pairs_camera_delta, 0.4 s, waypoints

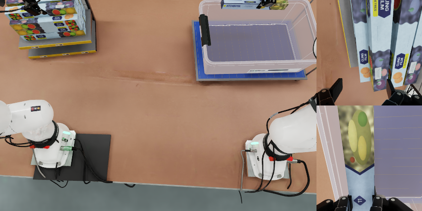R 488 -497 1085, -25 29 92, 2 96 -29, 33. L -505 -450 997, 32 7 95, -8 -99 10, 80. Camera 1142, 0 -33 -94

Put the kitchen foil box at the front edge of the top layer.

R: position x=-149 y=+71 z=-42 rotation rx=-1.2 ry=+2.2 rz=+0.8 grip=-33 | L: position x=+152 y=+40 z=-11 rotation rx=-6.0 ry=-2.5 rz=+2.7 grip=+1
